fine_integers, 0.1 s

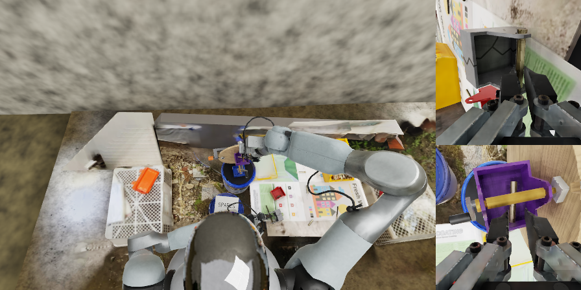R 497 -111 261, 21 30 -93, 98 -5 20, 15. L 259 -244 28, 21 -79 -57, -14 55 -82, 7. Camera 59 8 1267, 44 1 -90, -1 -100 -2
49658,-11086,26099,-21610,-21140,-5575,1503,25874,-24428,2830,-3322,26588,-13888,750

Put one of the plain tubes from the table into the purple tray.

49664,-11114,26074,-21602,-21144,-5544,2220,25850,-24445,2830,-3340,26582,-13900,0
